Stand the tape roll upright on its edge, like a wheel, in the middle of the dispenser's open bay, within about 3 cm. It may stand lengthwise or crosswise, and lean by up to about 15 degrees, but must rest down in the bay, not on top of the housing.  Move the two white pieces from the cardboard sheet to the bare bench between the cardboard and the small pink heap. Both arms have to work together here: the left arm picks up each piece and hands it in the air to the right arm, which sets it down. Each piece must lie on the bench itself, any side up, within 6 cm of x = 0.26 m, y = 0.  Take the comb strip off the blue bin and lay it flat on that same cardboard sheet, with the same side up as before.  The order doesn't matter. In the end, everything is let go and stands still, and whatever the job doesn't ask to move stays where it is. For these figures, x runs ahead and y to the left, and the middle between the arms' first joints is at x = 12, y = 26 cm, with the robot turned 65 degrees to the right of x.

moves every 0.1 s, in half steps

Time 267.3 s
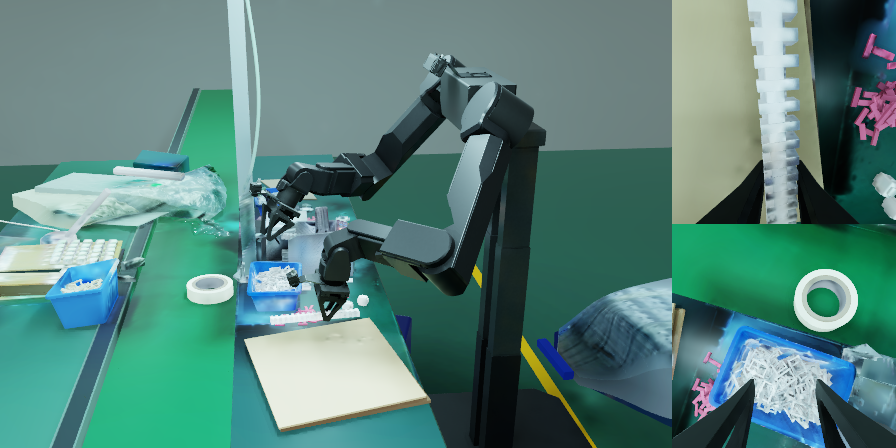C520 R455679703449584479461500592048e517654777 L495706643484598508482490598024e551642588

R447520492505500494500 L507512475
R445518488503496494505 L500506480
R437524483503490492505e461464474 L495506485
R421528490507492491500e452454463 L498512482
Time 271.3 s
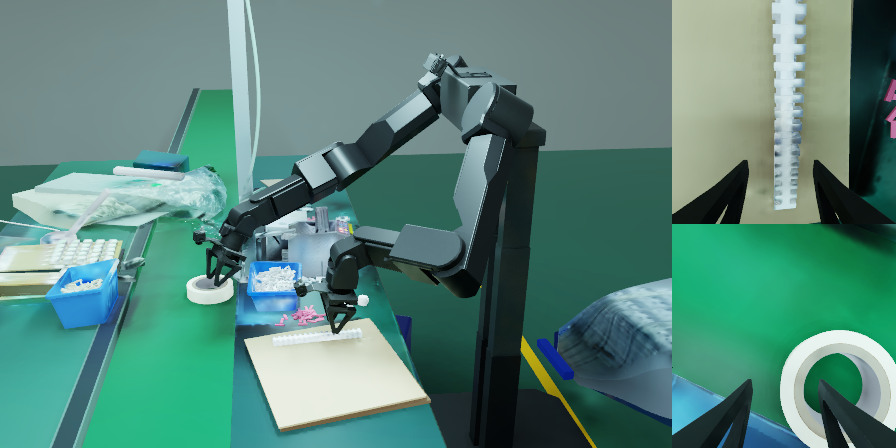C520 R421707695455585474451500587052e501638751 L499707638485599505478492597050e555641585

R497518512493508511500 L495416506501506506500
R501520510493504507500 L502430504500506504500
R501524510496504504500 L502440502500504504500
R501526514498504502500 L500446502500506504500
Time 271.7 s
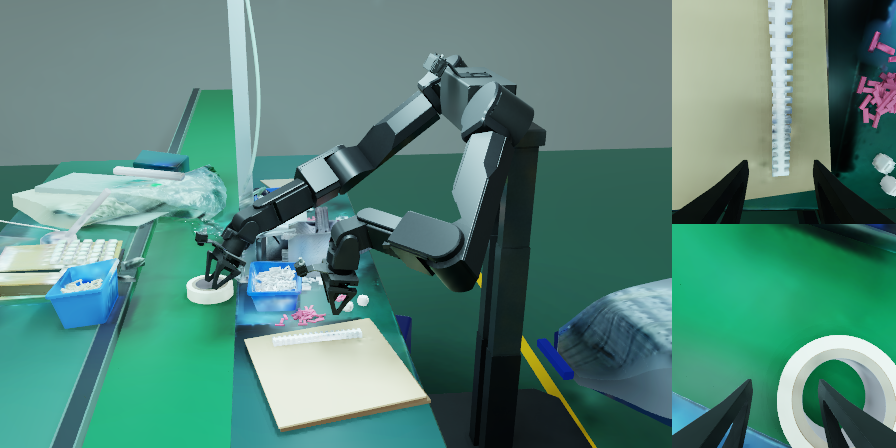C520 R419709695448581473453500588052e502640751 L500697638485599506479491597050e554636583

R503526514498504500500 L500456502500504504500
R506526505 L500464500498504504500e499486492
R506528497 L502472500
R506528501 L502476502
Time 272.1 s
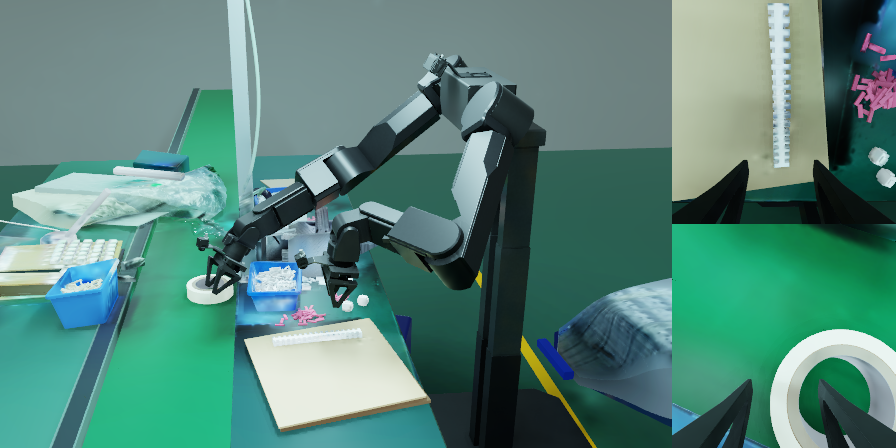C520 R420714696448581472453500588052e502640749 L500693638484599505480492598050e553635582

R501524506 L502478500
R495512508 L500478500
R495510506 L496480498
R498514502 L496480500
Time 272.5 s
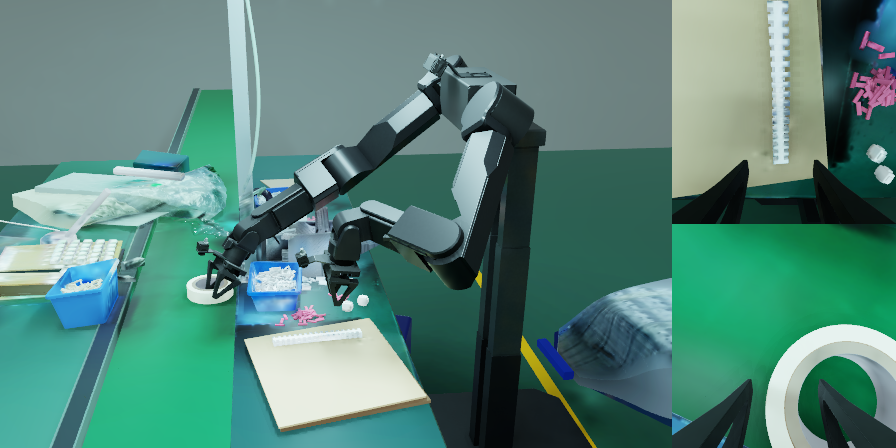C520 R419717696448581472454500589052e501639745 L500692638485599505480492598050e553634582

R502512500 L496482498
R502508504 L496482500
R500502504 L496482498
R499502506 L498488500
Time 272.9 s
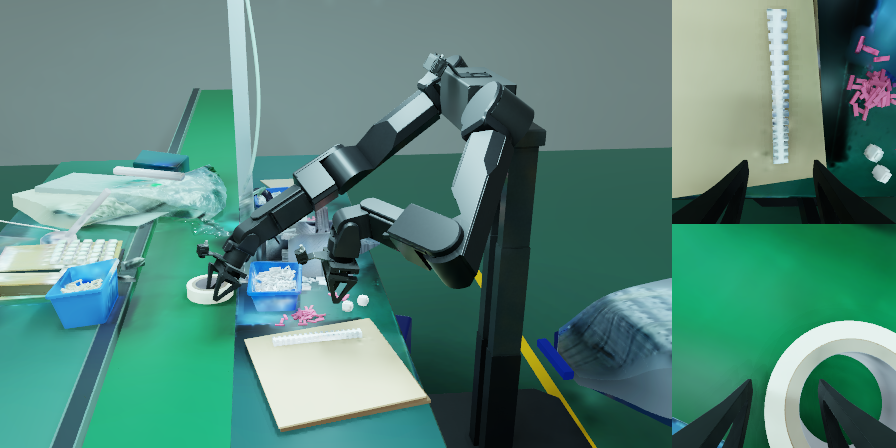C520 R419718696448581473454500589052e501638743 L500690638483598505481492598050e553634581

L500494500
hold
hold
hold
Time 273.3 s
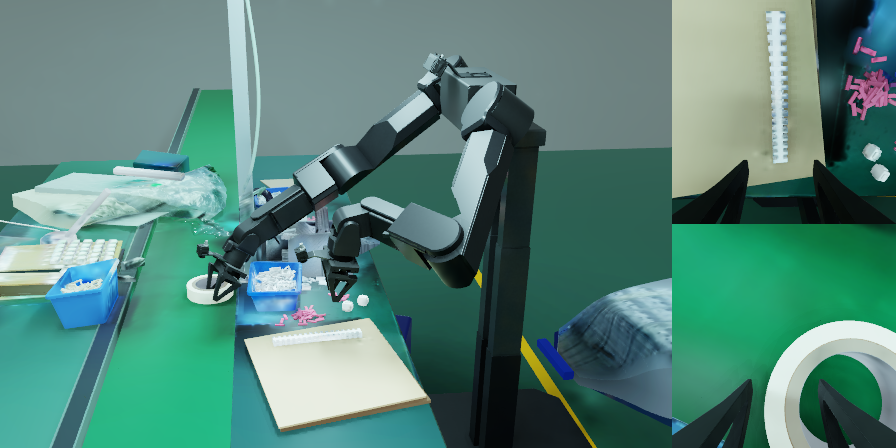C520 R419718696448581473454500589052e501638743 L500690638483598505481491598050e553633581

hold
hold
R500500500500502502460
R500500500500502502460
R502500496498498500469
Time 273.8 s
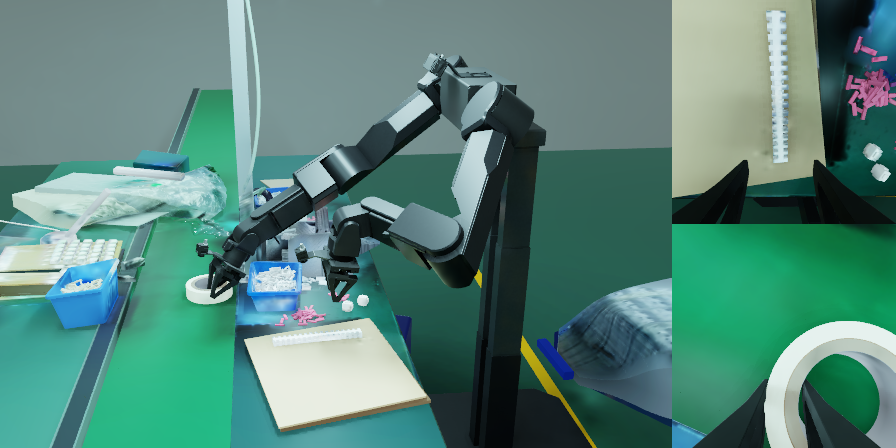C520 R419717696447581473455500589026e501638743 L500690638483598505481492598050e553633581

R502502498500498500482
R500502504500502500482
R502504504500502500482
R500490502
R502478502
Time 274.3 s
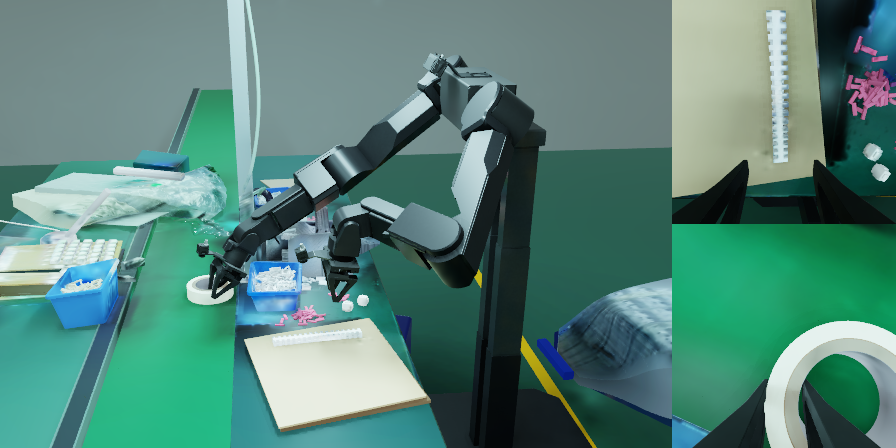C520 R420717696448581473455501589026e502639745 L500690638483598505481492598050e553633581

R498454500
R494434495
R497404488495496506490
R504382484493496505490
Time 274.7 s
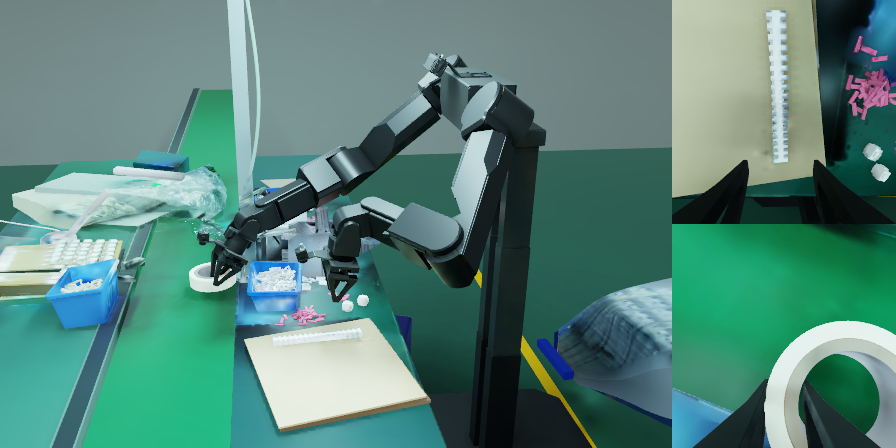C520 R421707698450583475456500590026e504643756 L500690638483598505481492598050e553633581

R530378485483496506490
R555388490477498506490
R583406493474498501490
R593416494472498499490
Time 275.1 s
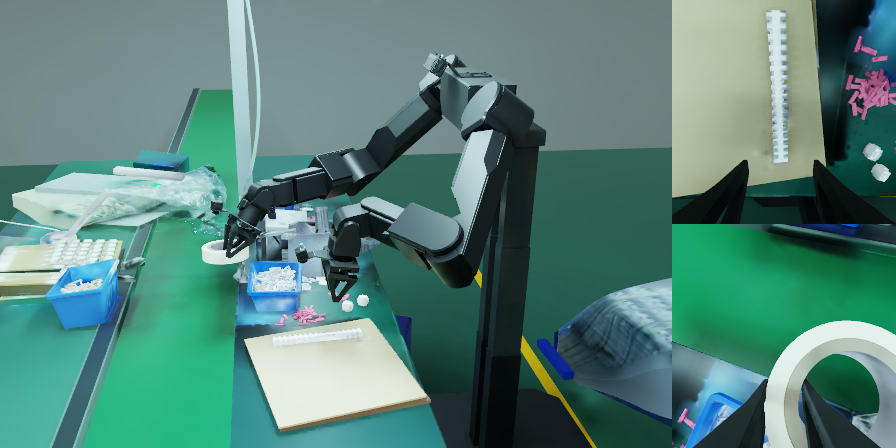C520 R433689699450580467459512590026e510648771 L500690638483598505481492598050e553633581

R591408491470498503490
R589404495472500503490
R588402503470500503490
R590404509466500500490
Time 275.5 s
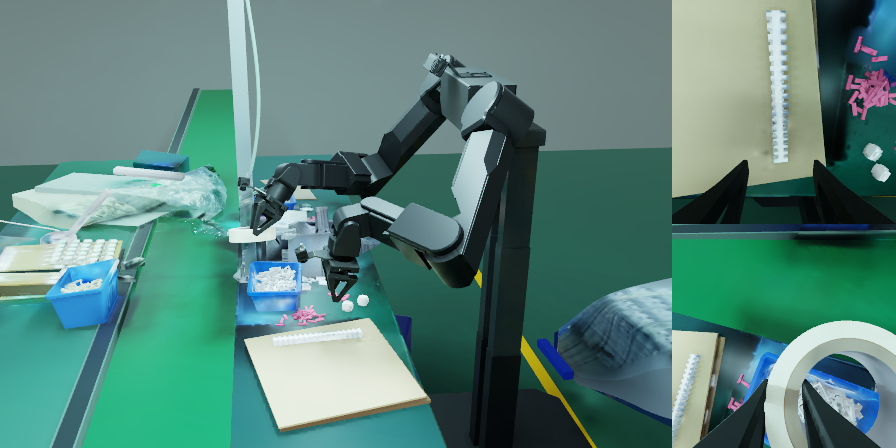C520 R450674700451573453462530587026e521655781 L500690638483598505481492598050e553633581

R584410523464504500490
R579414530462504500490
R568420537462504498490
R558424544462506498490
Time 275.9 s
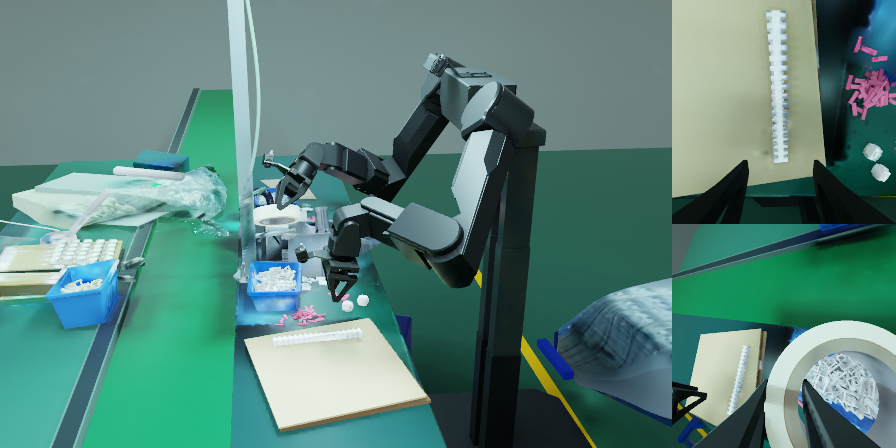C520 R464660707452561437467554577026e534662789 L500690638483598505481492598050e553633581

R549432551464508498490
R549438553464508498490
R545440553464508498490
R543438553464508498490
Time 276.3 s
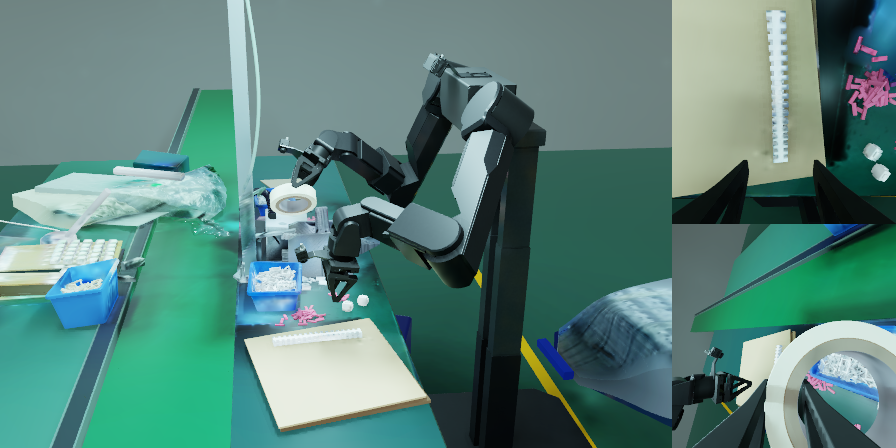C520 R474650716451546425474574562026e548667793 L500690638483598505481492598050e553633581

R541440555464508498490
R543444555462508498490
R536456556462508498490
R530462555462508498490
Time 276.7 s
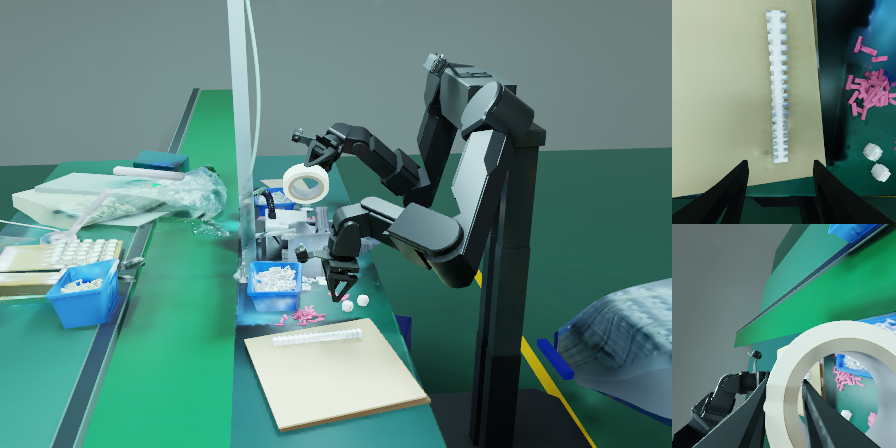C520 R481641728448527419480589542026e563671793 L500690638483598505481492598050e553633581

R520476562462510494490
R511484570462510494490
R505496569464508494490
R497508566469510493490
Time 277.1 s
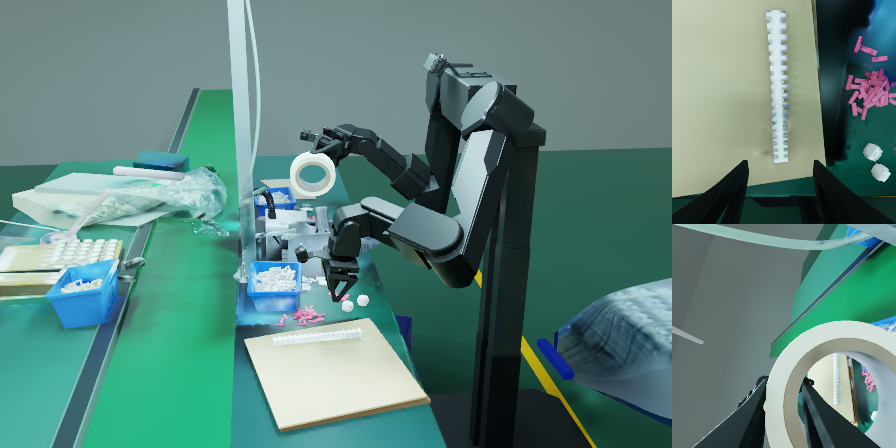C520 R484636739446509416482596522026e574675789 L500690638483598505481492598050e553633581

R495512552477508492490
R496512538481504494490
R497512530482504496490e515510471
R497516528483504494490e515510471
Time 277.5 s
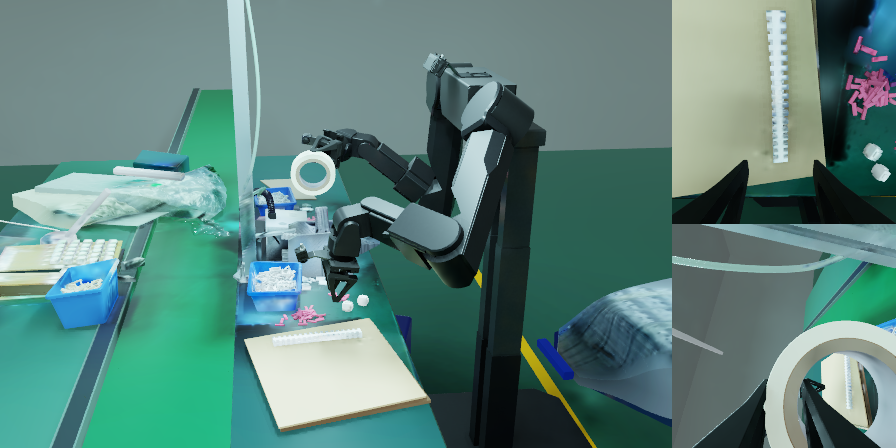C520 R484638749443499418486599508026e579676785 L500690638483598505481492598050e553633581

R500514520485502494490
R498510516488502497490
R497512508492502497490
R498518502
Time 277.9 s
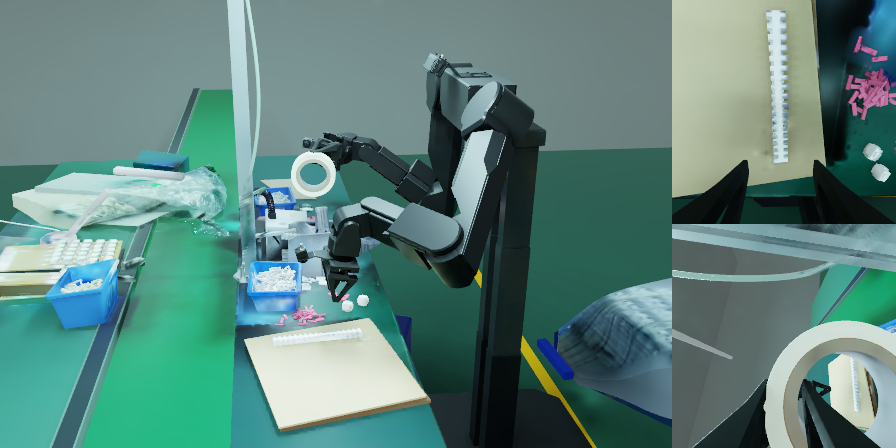C520 R484639752441496419488599504026e581677783 L500690638483598505481492598050e553633581

R500522498
R500522498
R498518498
R498512498
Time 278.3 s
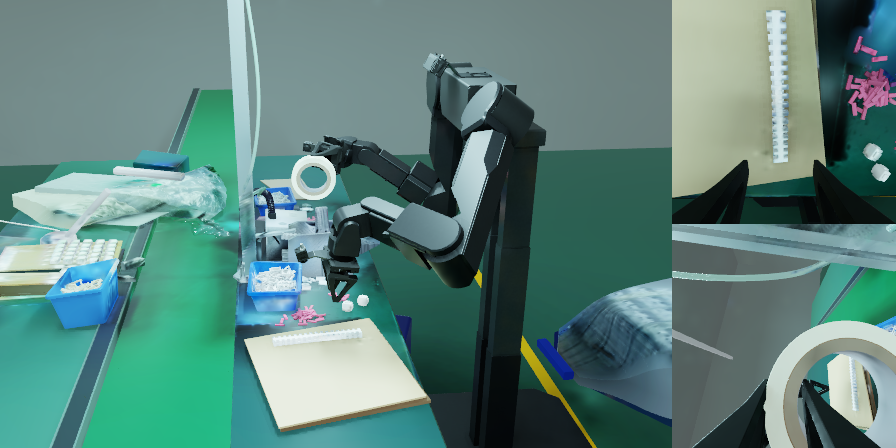C520 R484642752441495419488599503026e582677782 L500690638483598505481492598050e553633581

R498508496
R498506496
R498506496
R498506496
R500504496
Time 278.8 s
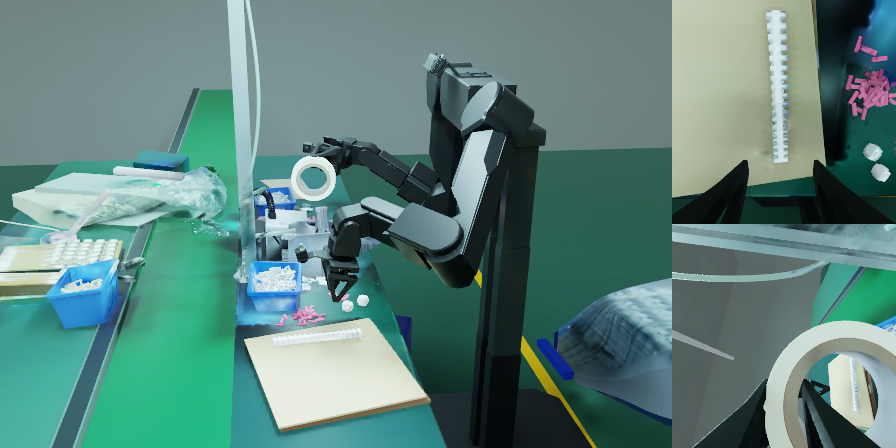C520 R484642752441495419488599502026e582677782 L500690638483598505481492598050e553633581

hold
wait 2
R500514500
R500526500
R500550502
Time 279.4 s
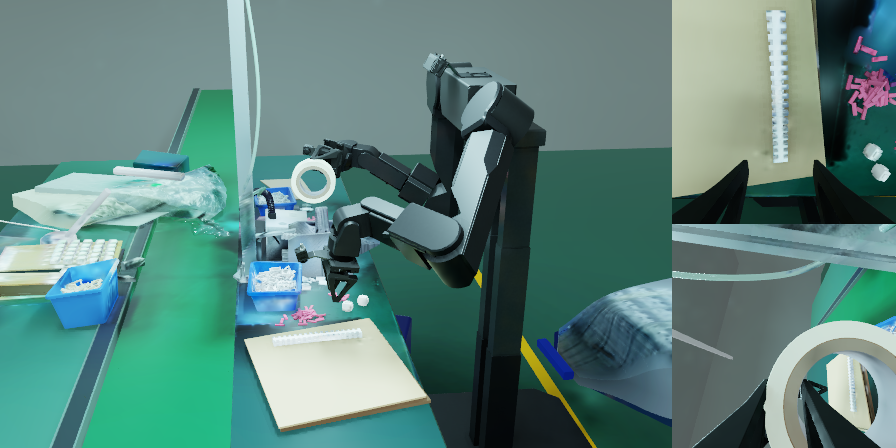C520 R484644752441495419487599503026e583678781 L500690638483598505481492598050e553633581

R500564500
R498572502500498496490
R498572502e520498504
R498568504e515496508
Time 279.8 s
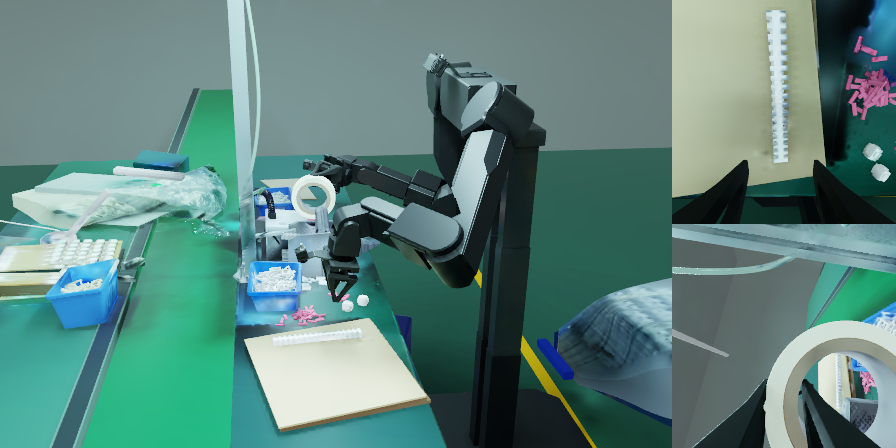C520 R484658752442495419486599503026e587678779 L500690638483598505481492598050e553633581

R500564504
R497540506
R497522510
R499512514
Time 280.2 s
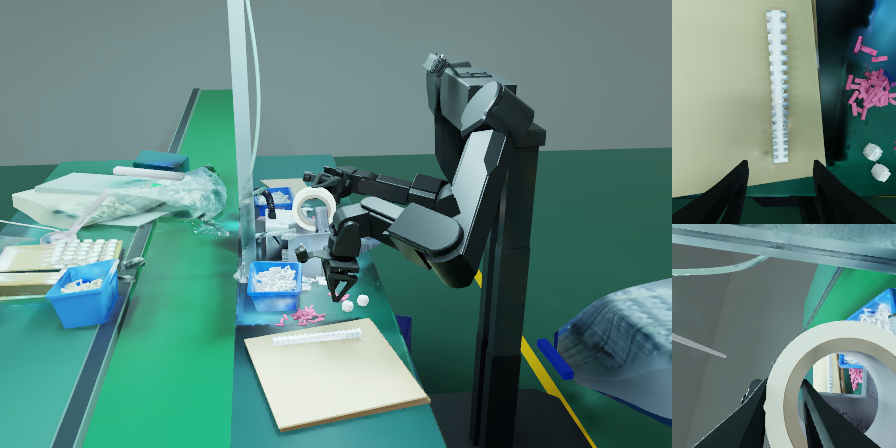C520 R484665753442496419488599503026e589678780 L500690638483598505481492598050e553633581

R496510520e499490528
R496508524e500488534
R498506520
R499508512
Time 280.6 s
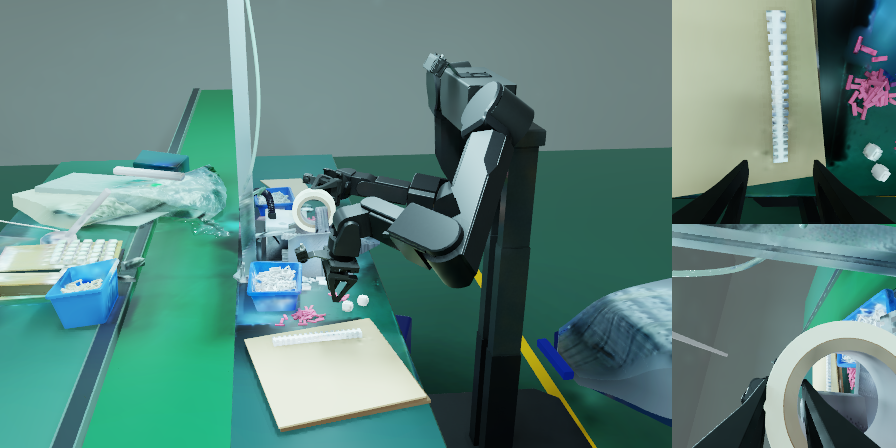C520 R484667755443495418488599502026e589677782 L500690638483598505481492598050e553633581

R497514512
R497518512
R497520512
R497520510e502492518
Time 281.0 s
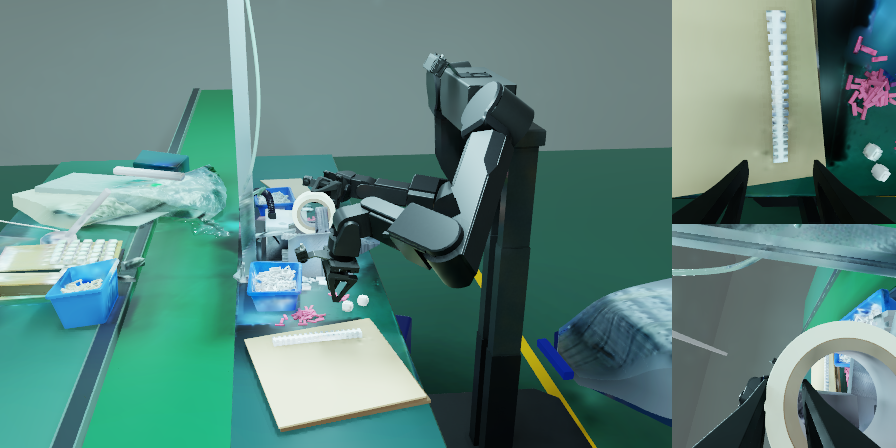C520 R484669755443495418487599502026e589677782 L500690638483598505481492598050e553633581

R497516510e502492520
R499512512
R499504510
R499504510
R499504510
R499504512
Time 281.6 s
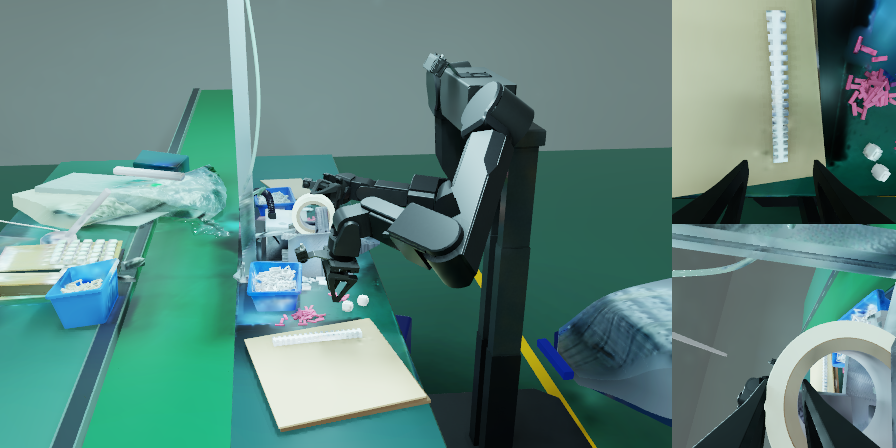C520 R483670755443495418488599502026e589676784 L500690638483598505481492598050e553633581

R499504510
R499504508
R499504508
R499504508
R499502508
R499502508
R499502506
R499502506
R499502506
R499502506
R499502508
R499502506502502500540
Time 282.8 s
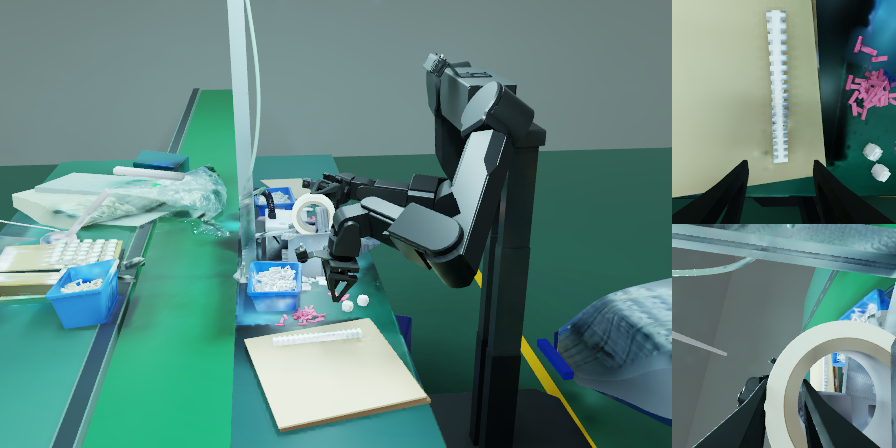C520 R483670755443495418488599502026e589676785 L500690638483598505481492598050e553633581

R499502506502502498540
R502500502500500500540
R501494488500498502522
R499494488498498502508
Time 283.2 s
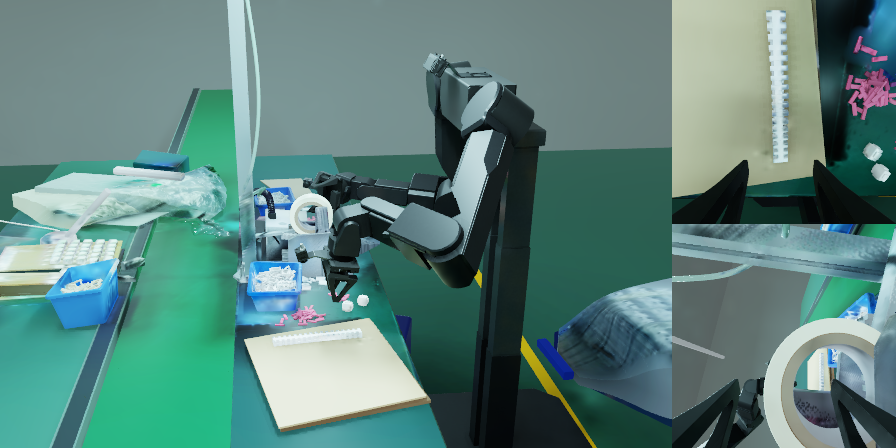C520 R483671758442496419489599504072e589675786 L500690638483598505481492598050e553633581

R501494490
R499494492
R501496494
R501496494
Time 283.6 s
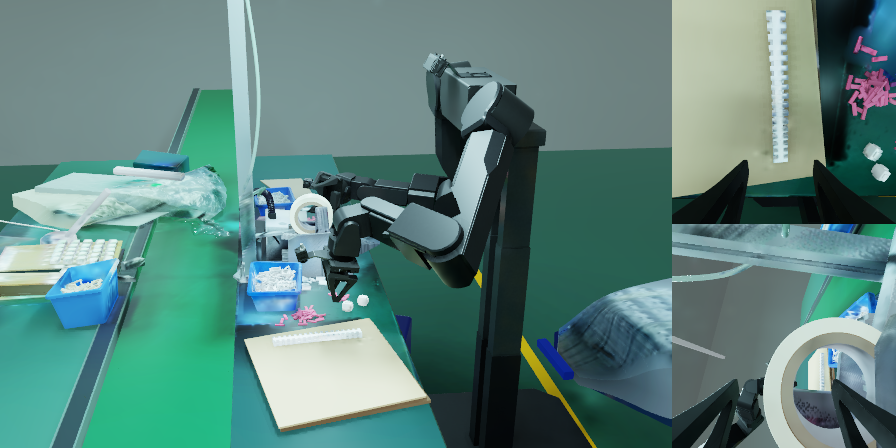C520 R483671757442496419489599503074e590675786 L500690638483598505481492598050e553633581

R506496505
R513496513
R525498535
R533498550
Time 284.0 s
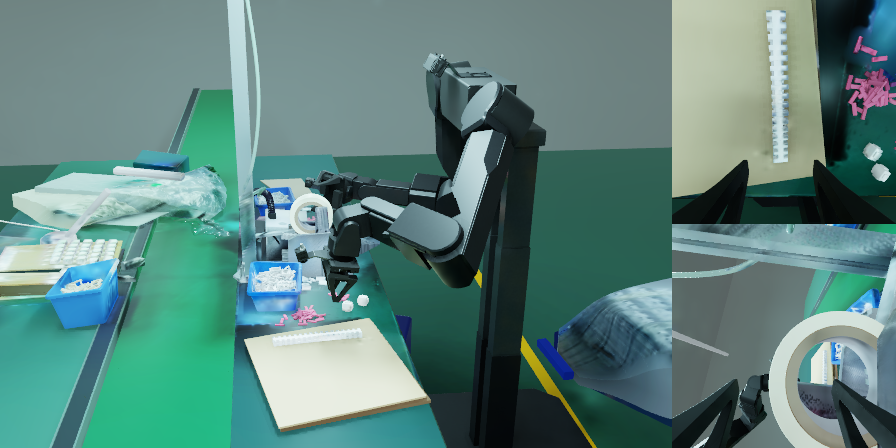C520 R486671759443494418488599501074e591675786 L500690638483598505481492598050e553633581

R526504543
R522484542e525474547
R527466547e529470553
R530472541508498499500
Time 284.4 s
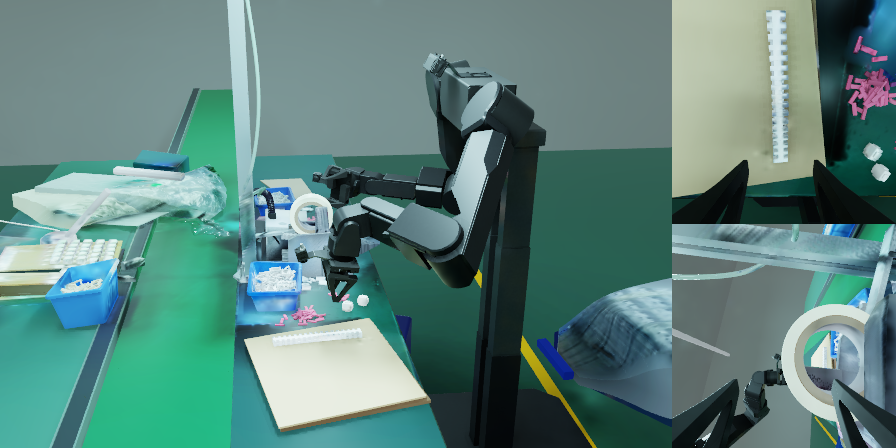C520 R491668767442495419489599502074e596671792 L500690638483598505481492598050e553633581

R517470528
R507478511
R505488511
R503496508
